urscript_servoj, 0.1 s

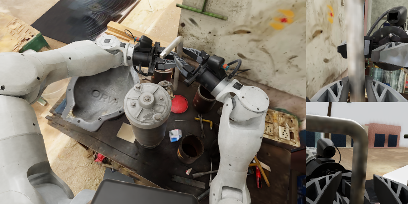R joints -71 -79 90 -116 17 39 44, 490 -27 380, 58 81 6, 81 -58 1, 39. L joints 166 57 -139 -72 -116 -26 -63, 493 -27 345, -2 -100 3, -100 2 4, 17. Camera 86 -7 797, 46 8 -89, 18 -98 0
servoj([-1.2370, -1.3801, 1.5698, -2.0166, 0.2991, 0.6817, 0.7766]) # right
rq_move(131) # right
servoj([2.8905, 0.9923, -2.4194, -1.2541, -2.0163, -0.4550, -1.0992]) # left
rq_move(200) # left

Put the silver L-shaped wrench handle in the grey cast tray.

servoj([-1.2370, -1.3791, 1.5676, -2.0091, 0.2969, 0.6830, 0.7763]) # right
rq_move(128) # right
servoj([2.8906, 0.9942, -2.4232, -1.2521, -2.0207, -0.4568, -1.0991]) # left
rq_move(255) # left
